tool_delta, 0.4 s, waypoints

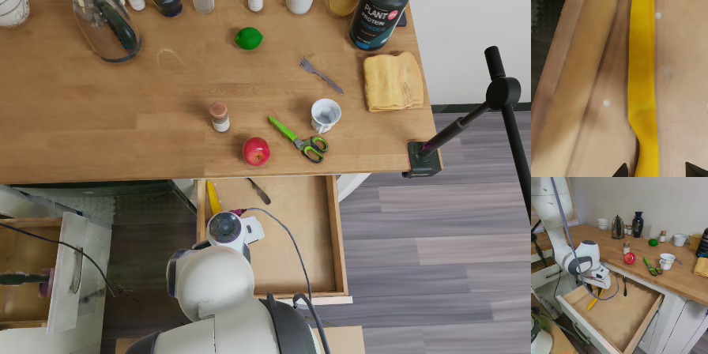R -92 1053 104, -6 100 -2, 94 6 34, 45. Camera 1456, 2 95 30, 100 -2 0

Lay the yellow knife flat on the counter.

R507501550500500500499
